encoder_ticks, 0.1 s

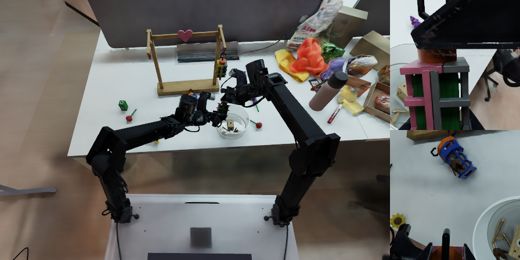R joints 15 104 98 -52 -28 20, 417 -97 194, 30 57 -76, 16 -82 -55, 25. L joints -39 105 67 12 26 -28, 364 -80 155, 35 -85 -40, -59 -53 62, 38. Camera -95 13 865, 48 2 -87, 1 -100 -1
2217,3230,3164,1457,1732,2279,25,1609,3248,2816,2185,2348,1732,38

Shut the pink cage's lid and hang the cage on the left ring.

2216,3232,3166,1454,1728,2282,44,1610,3246,2815,2189,2340,1727,0
